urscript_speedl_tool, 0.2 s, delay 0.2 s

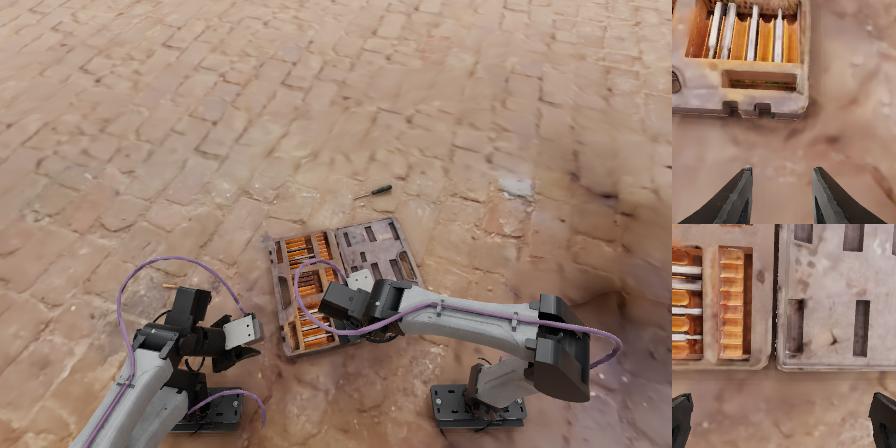R 63 790 279, -1 94 34, 96 -9 27, 90. L -189 836 232, 63 76 15, 27 -4 -96, 31. Camera 933, 0 83 56, 100 0 0

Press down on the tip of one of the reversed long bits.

speedl(in_tool([-0.019, -0.017, 0.114, 0.02, 0.00, 0.01]), a=5) # right
rq_move(0) # right
speedl(in_tool([0.000, -0.005, 0.030, 0.03, 0.12, 0.00]), a=5) # left
rq_move(171) # left
